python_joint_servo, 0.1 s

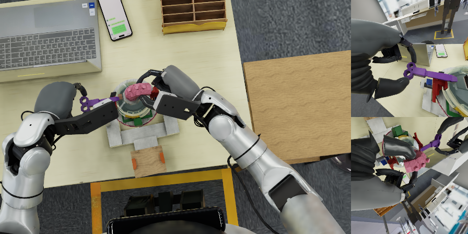R joints -26 -9 38 -84 14 9 -1, 404 5 295, 2 96 -26, 100 -2 3, 25, tips 67 96 114, 67 124 144, 46 91 76, 21 106 83, 1 113 79. L joints -17 5 -17 -112 -44 -55 33, 393 149 263, 3 -26 -96, -100 -7 -1, 35, tips 59 -107 102, 59 -148 127, 32 -104 59, 13 -114 66, -8 -116 61. Camera 140 -43 1233, 20 -2 -98, -12 -99 0
right.servo_j([-0.451, -0.155, 0.667, -1.459, 0.240, 0.164, -0.011])
right.gripper.move(0.025)
right.move_thumb(0.067, 0.096, 0.114)
right.move_index(0.067, 0.124, 0.144)
right.move_middle(0.046, 0.091, 0.076)
right.move_ring(0.021, 0.106, 0.083)
right.move_little(0.001, 0.113, 0.079)
left.servo_j([-0.302, 0.085, -0.300, -1.959, -0.773, -0.962, 0.582])
left.gripper.move(0.035)
left.move_thumb(0.059, -0.107, 0.102)
left.move_index(0.059, -0.148, 0.127)
left.move_middle(0.032, -0.104, 0.059)
left.move_ring(0.013, -0.114, 0.066)
left.move_little(-0.008, -0.116, 0.061)

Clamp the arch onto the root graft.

right.servo_j([-0.450, -0.155, 0.671, -1.438, 0.247, 0.157, -0.030])
right.gripper.move(0.000)
right.move_thumb(0.067, 0.096, 0.115)
left.gripper.move(0.023)
left.move_index(0.059, -0.147, 0.127)
